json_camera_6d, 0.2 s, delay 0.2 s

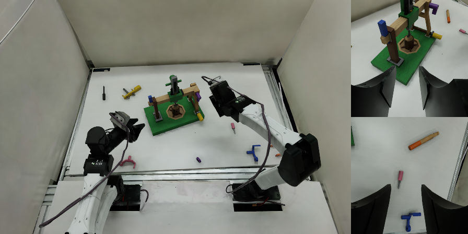R 236 -48 928, 16 -24 96, 86 -45 -25, 46. L -155 23 850, 62 -63 46, 79 51 -35, 36. Camera 964, -3 -53 -85
{"right": {"position": [0.236, -0.048, 0.928], "rotation": [-0.490, -0.861, -0.137, 0.857, -0.447, -0.255], "gripper": 0.046}, "left": {"position": [-0.155, 0.023, 0.850], "rotation": [0.012, -0.581, -0.813, 0.786, 0.509, -0.352], "gripper": 0.036}}

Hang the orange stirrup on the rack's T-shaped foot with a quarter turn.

{"right": {"position": [0.298, -0.022, 0.924], "rotation": [-0.475, -0.871, 0.127, 0.843, -0.492, -0.219], "gripper": 0.046}, "left": {"position": [-0.155, 0.023, 0.850], "rotation": [0.012, -0.581, -0.813, 0.786, 0.508, -0.352], "gripper": 0.035}}
